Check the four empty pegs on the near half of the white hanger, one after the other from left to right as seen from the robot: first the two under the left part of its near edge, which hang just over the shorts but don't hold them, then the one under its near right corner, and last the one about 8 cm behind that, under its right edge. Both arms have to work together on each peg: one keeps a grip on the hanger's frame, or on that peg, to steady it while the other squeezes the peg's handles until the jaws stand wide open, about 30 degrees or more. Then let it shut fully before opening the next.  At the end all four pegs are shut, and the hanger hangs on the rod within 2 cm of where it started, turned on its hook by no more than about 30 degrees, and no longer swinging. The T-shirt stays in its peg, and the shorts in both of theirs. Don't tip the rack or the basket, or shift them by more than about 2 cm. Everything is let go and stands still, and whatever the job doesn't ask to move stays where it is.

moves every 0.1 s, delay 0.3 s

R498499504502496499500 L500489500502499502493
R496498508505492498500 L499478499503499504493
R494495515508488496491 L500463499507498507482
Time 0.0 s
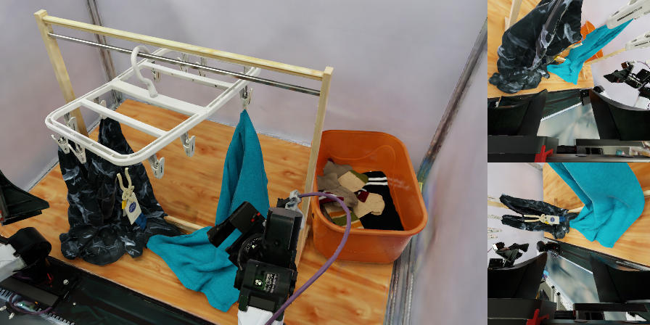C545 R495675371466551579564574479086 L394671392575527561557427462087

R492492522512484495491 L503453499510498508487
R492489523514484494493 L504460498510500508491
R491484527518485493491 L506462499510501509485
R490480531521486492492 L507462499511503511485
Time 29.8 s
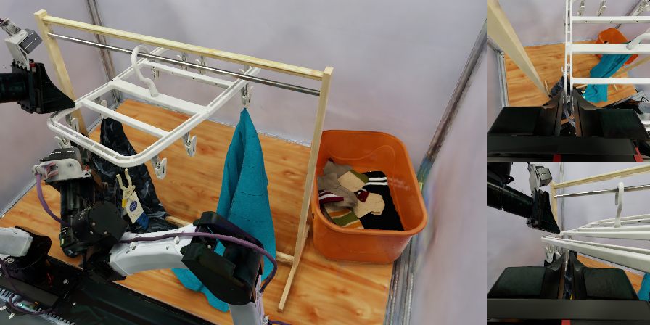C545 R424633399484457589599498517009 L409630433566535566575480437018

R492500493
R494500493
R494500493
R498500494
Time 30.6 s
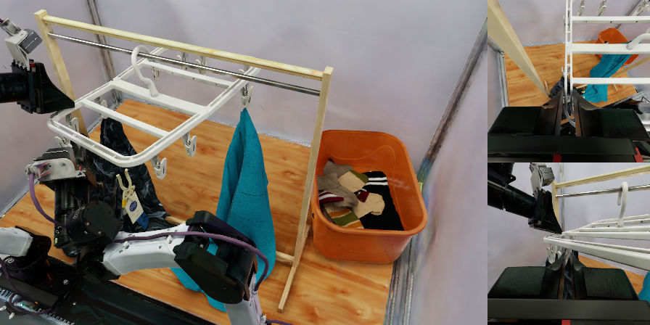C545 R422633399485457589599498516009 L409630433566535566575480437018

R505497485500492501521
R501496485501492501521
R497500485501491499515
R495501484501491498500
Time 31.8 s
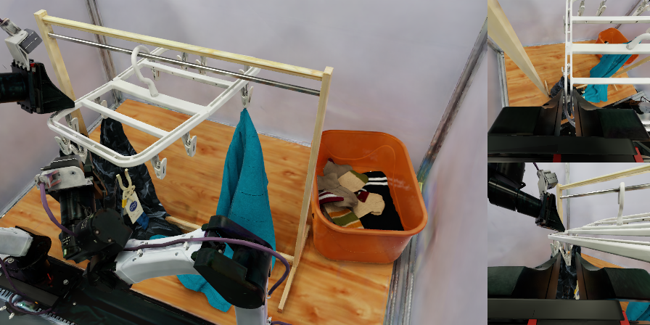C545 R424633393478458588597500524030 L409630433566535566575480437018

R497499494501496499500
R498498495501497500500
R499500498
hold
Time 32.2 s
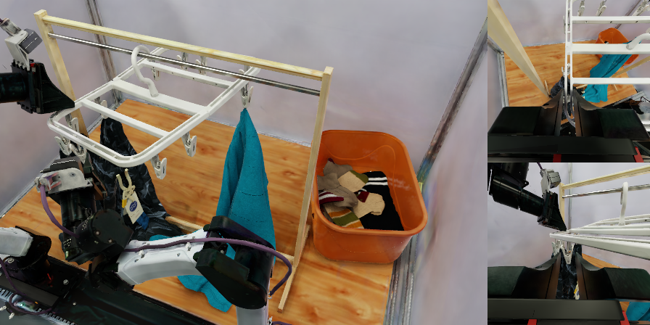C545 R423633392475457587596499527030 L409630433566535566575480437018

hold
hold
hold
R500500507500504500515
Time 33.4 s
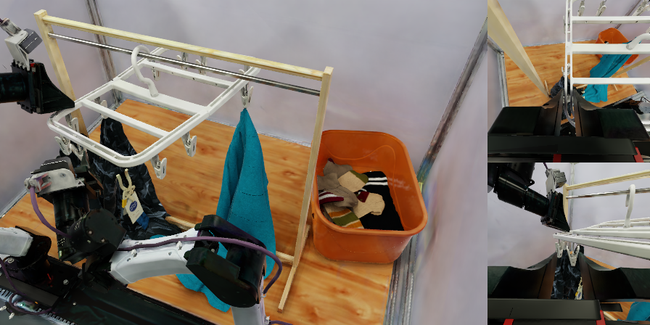C545 R420633394475456586597496526044 L409630433566535566575480437018

R506501516498510502500
R506502513498508502500
R505502511498507501500
R505502509498506501500
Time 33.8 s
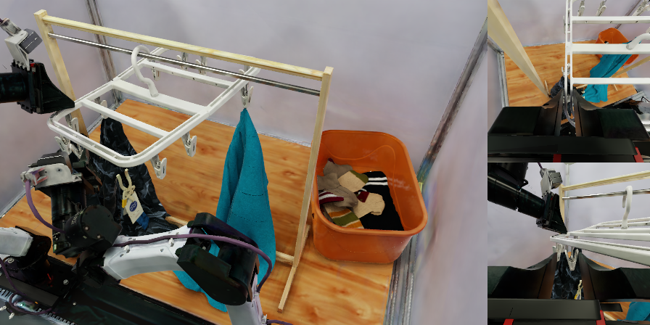C545 R420632397480456587598497520044 L409630433566535566575480437018

R505501509498506502500
R505502509498505502500
R504502508499504501500
R503502505499503500500
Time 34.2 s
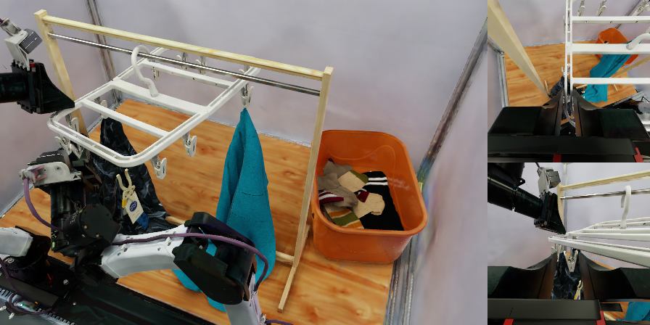C545 R420632398483456588598497518044 L409630433566535566575480437018

R502500502
hold
hold
hold
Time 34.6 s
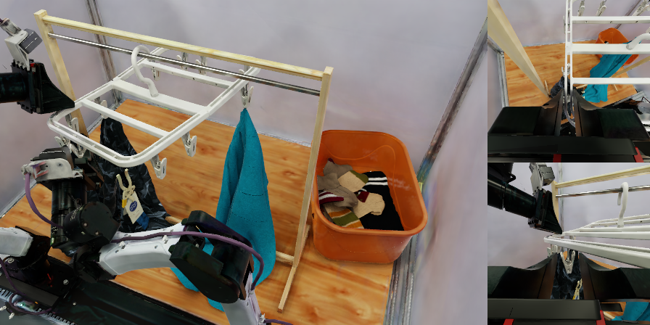C545 R421633400487457589599498514044 L409630433566535566575480437018

hold
R499500499500499500460
R499500499500499500460
R499500499500499500468
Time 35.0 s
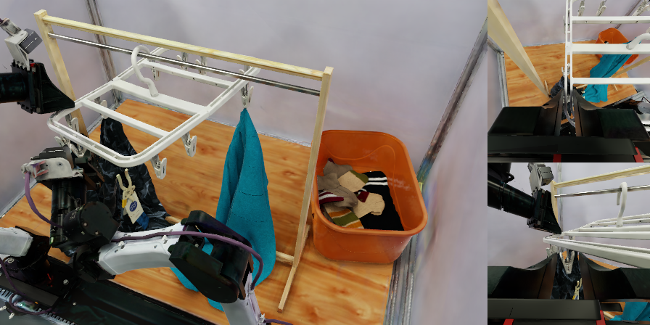C545 R421633400487457589599498513044 L409630433566535566575480437018

R498502499500499499489
R498502499500499499489
R498502499500500499489
R498502500
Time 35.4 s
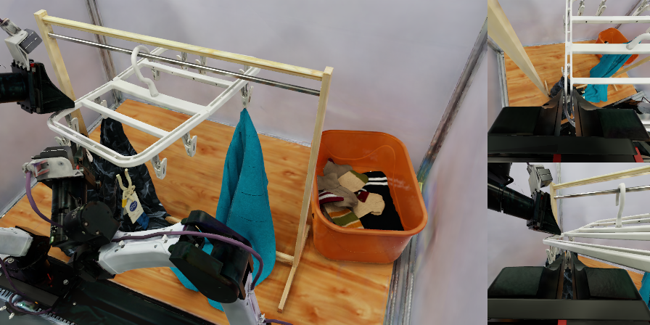C545 R422632400488456589599499513011 L408630433566535566575480437018

R498502500
R499502501
R499502500
R499502500
R498502500
R499502500
R499502501
R499502501
R499502500
R499502500
R499502500500500499532
R499502501499500499532
R499502500499500499528
hold
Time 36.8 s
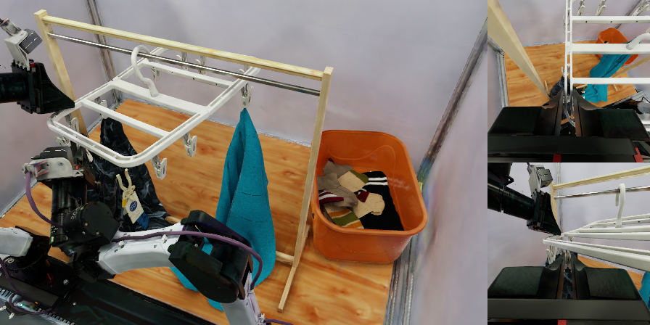C545 R422632400488456589599499513013 L408630433566535566575480437018

R503496499
R504496500
R503496499
R504496493500496502500
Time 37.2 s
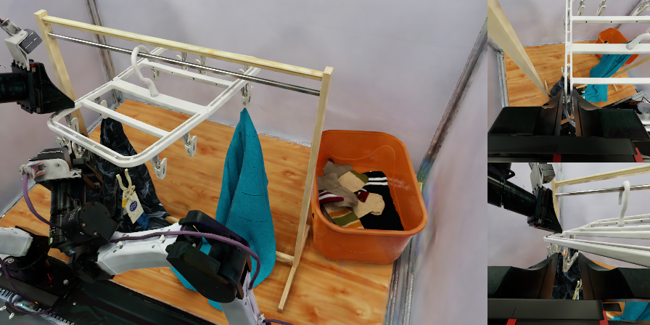C545 R420634400487457589599497513042 L408630433566535566575480437018

R505496486500493502500
R506495478500489502500
R505491471501486504500
R513493466502487503500
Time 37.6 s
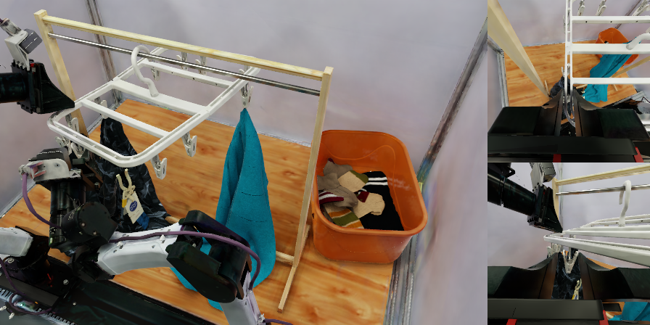C545 R421635400486458590599496513042 L408630433566536566575480437018

R520498465503489502500
R517500474503492500500
R522494474504494501500
R527487474505495502500
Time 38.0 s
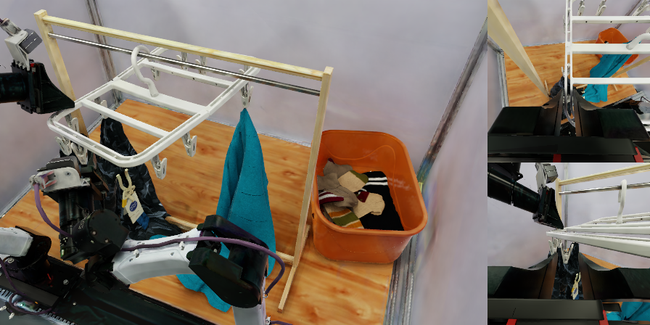C545 R425636392477460589597495523042 L408630433566536566575480437018

R529487473505496501500
R535482471505496502500
R538482472504497501500
R535487476504498500500
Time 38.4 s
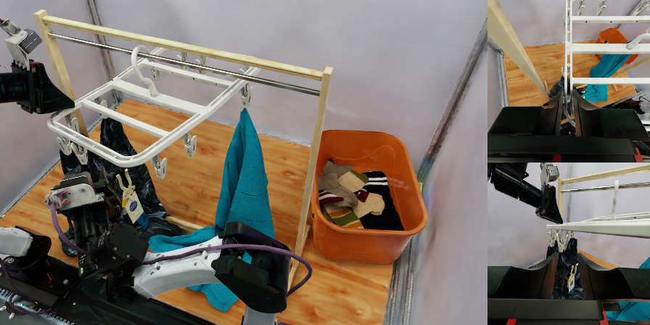C545 R431637386472460587596492527042 L408630433566536566575480437018

R537488477503498499500
R538490479503499498500
R534493480502499497500
R536491481502499497500
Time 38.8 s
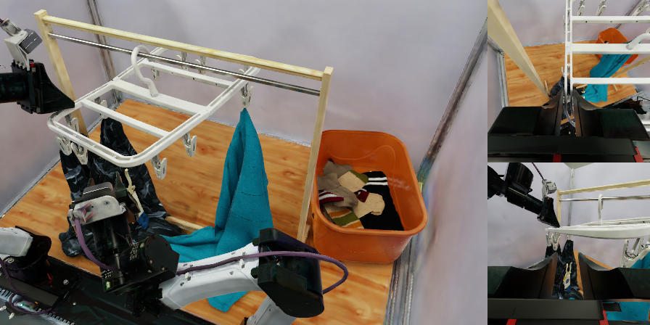C545 R441632377469456584595492531042 L408630433566536566575480437018

R537491483502499497500
R534494485502499496500
R533494492502501496500
R529494498502502496500
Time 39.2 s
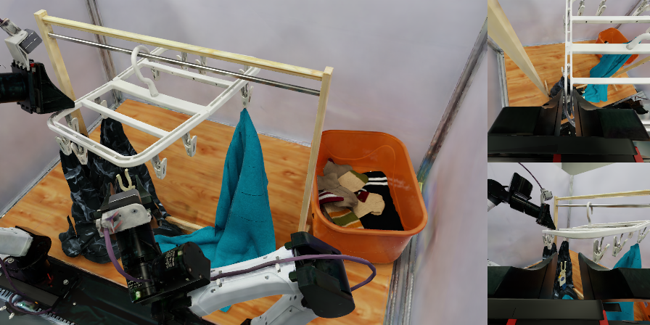C545 R453628370465455582594491534042 L408630433566536566575480437018

R523497501502503496500
R517498501502502496500
R510500500502501495500
R505502499503501494500
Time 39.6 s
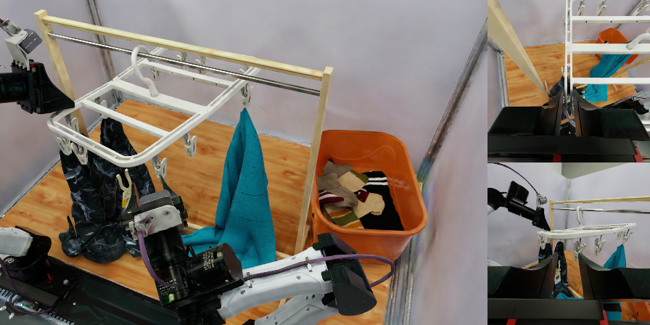C545 R465624369467454582594492533042 L408630433566536566575480437018

R498504501502502494500
R494505503502503494500
R491504505502504495500
R490504507502504495500
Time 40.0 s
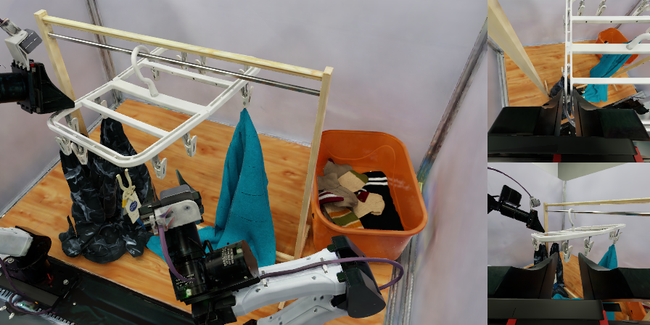C545 R470622370469453582595493532042 L408630433566536566575480437018

R490503507501504496500
R491501505501502497500
R493499502
R495498500
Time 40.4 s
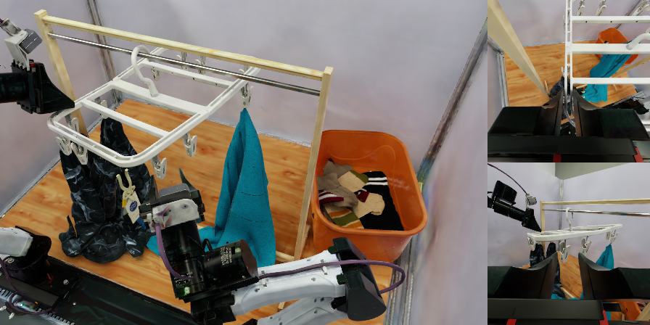C545 R470623371471453584596490528042 L408630433566536566575480437018

R496497500
R496497500
R496497499
R496496499
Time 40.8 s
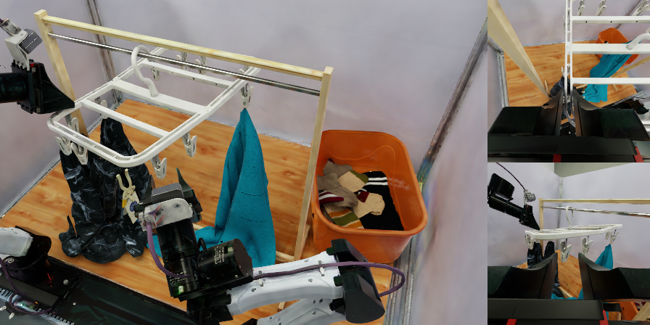C545 R469624372471454584596488526042 L408630433566536566575480437018

R497496499
R499495499
R501495500
R501496500
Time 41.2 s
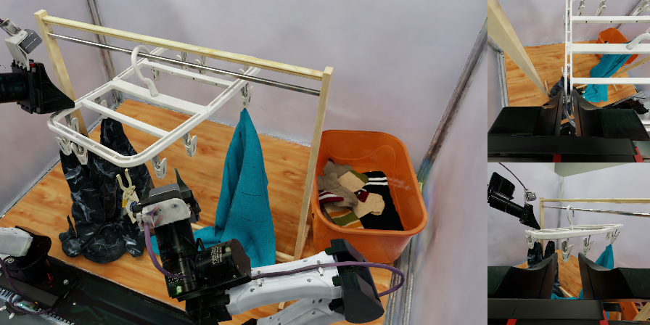C545 R468625372471455584596487526042 L408630433566536566575480437018

R501497500
hold
hold
hold
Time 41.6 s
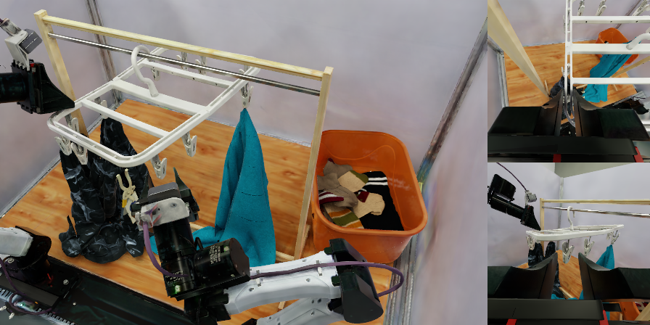C545 R467624372471454584596488527042 L408630433566536566575480437018

hold
R498498498
R497495497
R497495505500504500500
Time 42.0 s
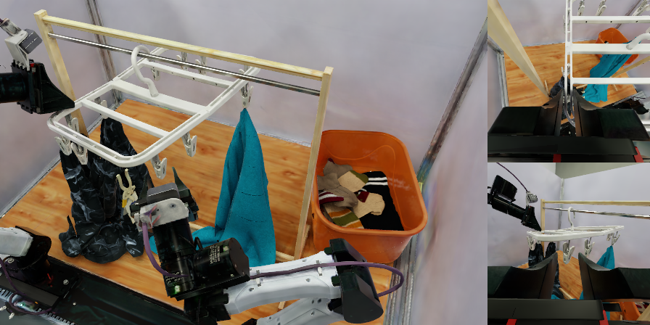C545 R467623372470453583595487527042 L408630433566536566575480437018

R498497511500507500500
R498500515500508499500
R499500512500507500500
R500499509500505502500
R500499508500504502500
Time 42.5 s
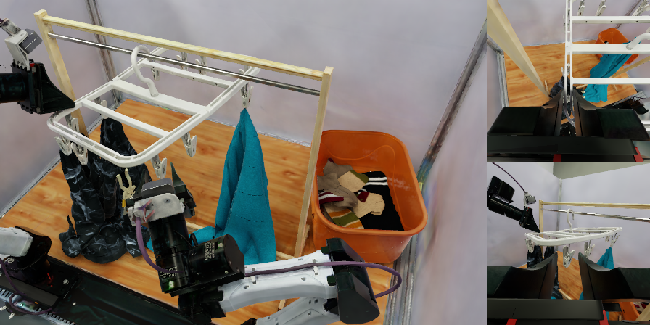C545 R466622374474453584596487523042 L408630433566536566575480437018

R503498509500504503500
R503498509500504504500
R502498508500504503500
R500499507500503503500
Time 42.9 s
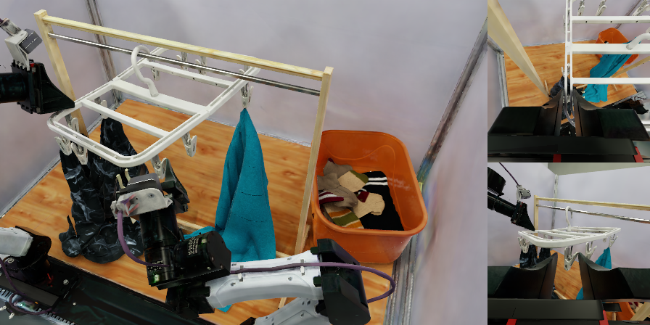C545 R464623378478454586597483516042 L408630433566536566575480437018

R502499504500502503500
R503498502500501504500
R504498500500500504500
R503498500500500504500
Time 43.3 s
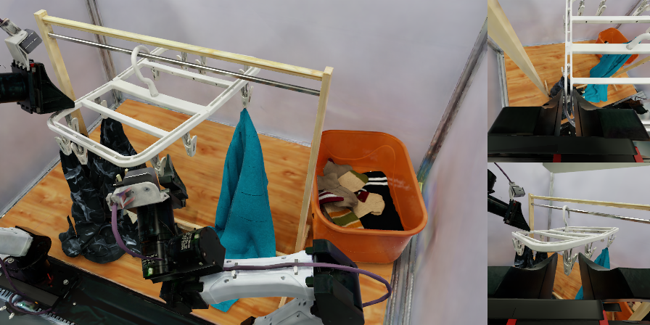C545 R464623380481454587598483512042 L408630433566536566575480437018

R503498500500500503500
R503498500500500503500
R503498500
R503499500
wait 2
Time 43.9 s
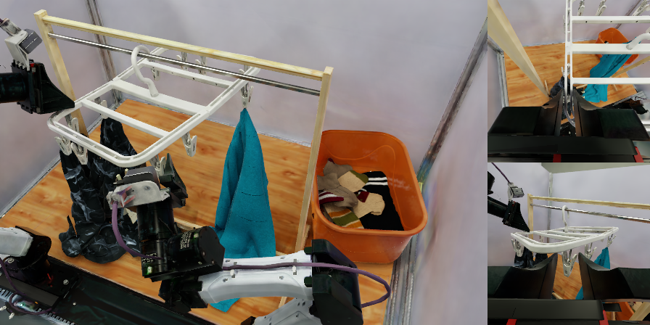C545 R464623381482454587598485512042 L408630433566536566575480437018

hold
hold
R500500500500500500460
R500500500500500500460
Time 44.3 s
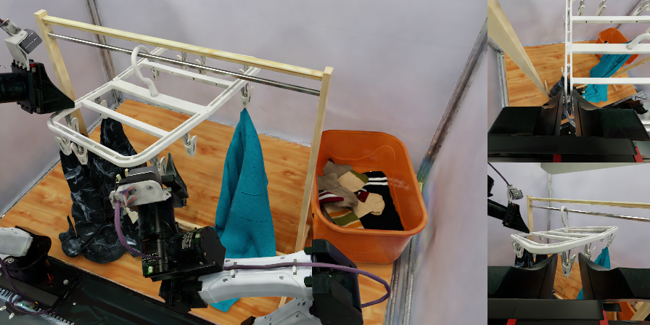C545 R465622381483453587598486512042 L408630433566536566575480437018

R500501500500500500470
R501502500499501499482
R501502500499501499482
R501502500499501499482
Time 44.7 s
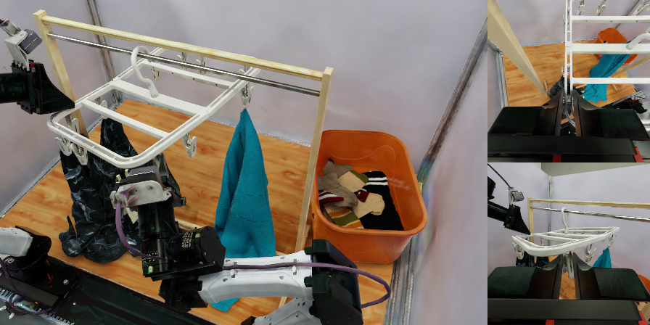C545 R464622381483452586598487512019 L409630433566535566574480436018

R501502500
R501502500
R501502500
R502502501
R502502501
R502502501
R501502500
R501502501
R502502501499501499525
R502502501499501500525
R501502500499501500523
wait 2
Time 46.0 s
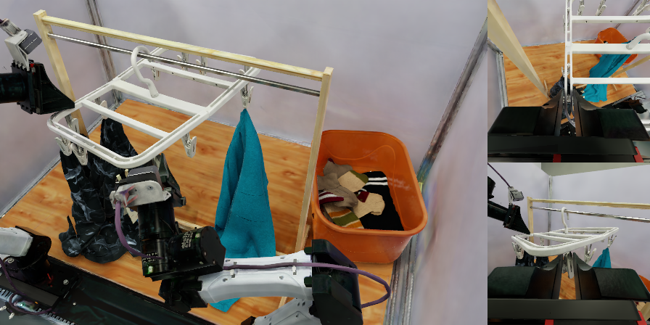C545 R464622381483453587598486512030 L409630433566535566574480436018

R498501500
R497501500
R498501493500496499500
R499501487500492499500
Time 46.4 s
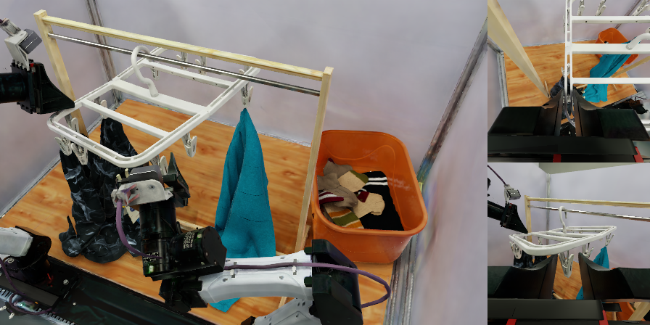C545 R465622381485454587599487511042 L408630433566535566575480436018

R501501479500489499500
R502502475500487499500
R514506478502491497500
R524510482505495494500
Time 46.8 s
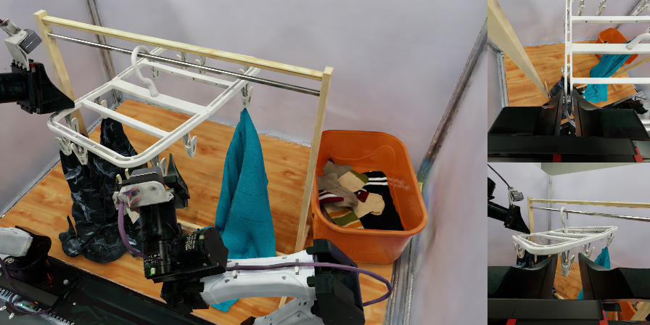C545 R466621379482453586598488515042 L408630433566535566575480436018

R526511489505499494500
R531505503507506498500
R530501513507512499500
R522501514508512498500
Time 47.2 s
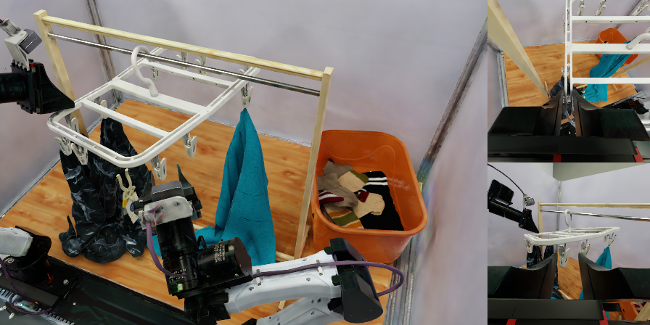C545 R471622372472452583596488525042 L408630433566535566575480436018

R506499516509511497500
R494497516509508497500
R486497517509506496500
R480498514507503495500
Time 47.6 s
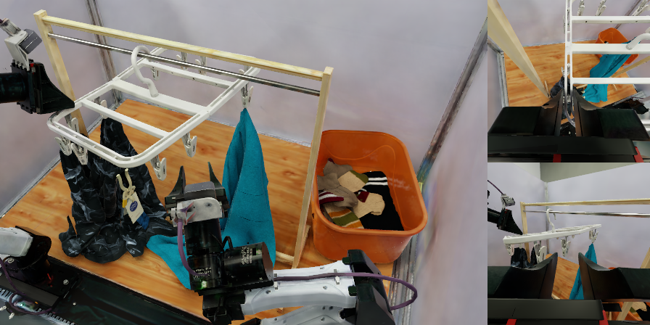C545 R483622376485449584599492513042 L408630433566535566575480436018

R480497511506500496500
R485496506505498498500
R489495505505498499500
R491494505504497500500
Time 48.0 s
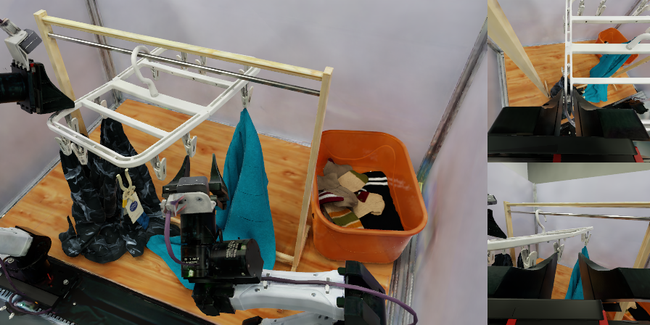C545 R483622382494445583599490500042 L408630433566535566575480436018

R491494507504497499500
R490495508503497499500
R489495508503496498500
R489495505503496498500
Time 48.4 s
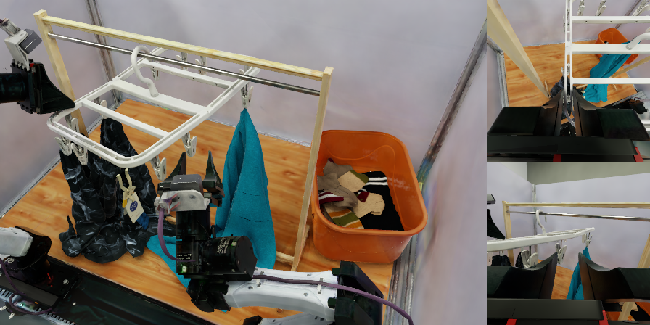C545 R482622384495443582600490499042 L408630433566535566575480436018

R490494502503496498500
R491494500503496499500
R492494499502496499500
R493494500502497499500
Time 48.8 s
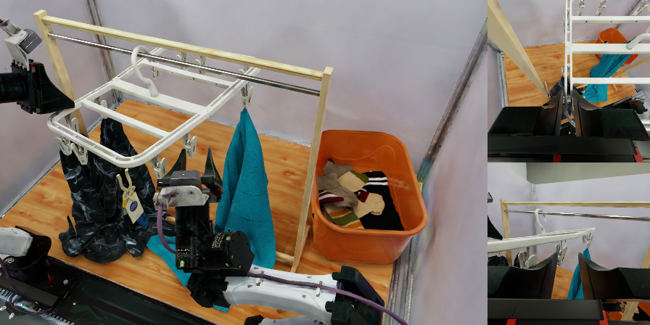C545 R481623386495443582599489499042 L408630433566535566575480436018

R494494500502497499500
R495495499502498500500
R496497500
R498499500
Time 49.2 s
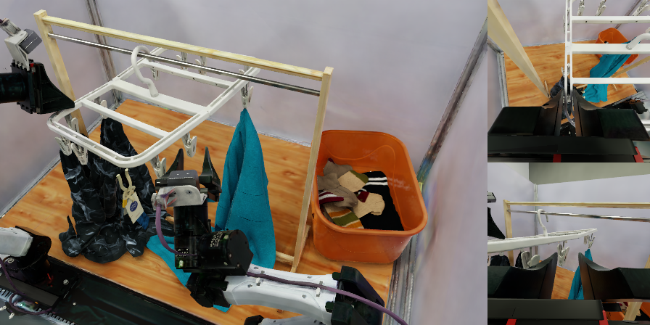C545 R480622386493442581599489501042 L408630433566535566575480436018

hold
R502499499
R502499500
hold
